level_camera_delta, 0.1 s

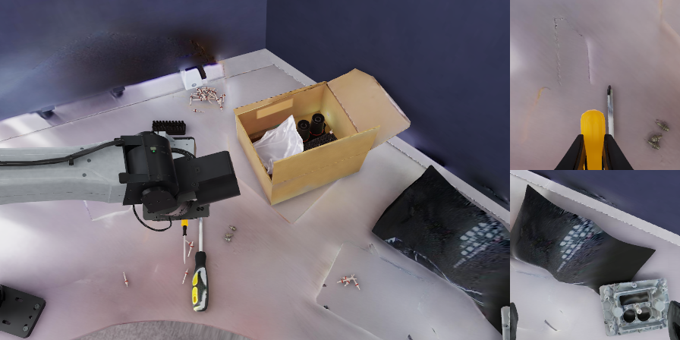R 414 512 182, 15 89 43, 95 -1 -31, 98. L -125 710 323, -2 93 36, 100 0 6, 13. Camera 811, 0 88 48, 100 0 0

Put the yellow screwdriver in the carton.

R500500500 L529477524511528501487
